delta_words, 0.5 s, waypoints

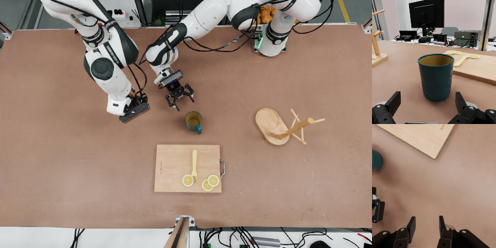R -246 852 370, 6 100 3, -87 7 -49, 42. L -27 984 448, 53 22 -82, -84 4 -53, 89. Camera 1050, -3 94 34, 100 3 0

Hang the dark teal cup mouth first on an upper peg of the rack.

R close 1 L right 2 down 6 near 14 tipnear 4
